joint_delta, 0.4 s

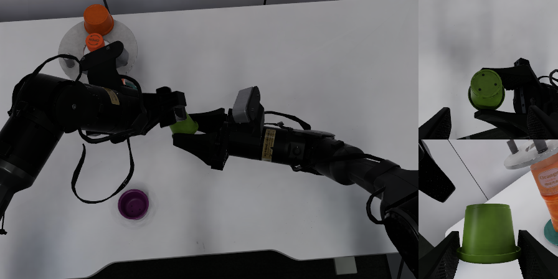R joints 23 110 -52 -61 -62 62, 343 16 209, 29 95 -8, 81 -29 -51, 48. L joints -29 94 -91 -19 63 -28, 337 52 277, 24 -48 -84, 0 -87 50, 64. Camera 31 2 947, 37 -3 -93, -8 -100 0

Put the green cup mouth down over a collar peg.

R500500500500500500486 L487523519505456501501
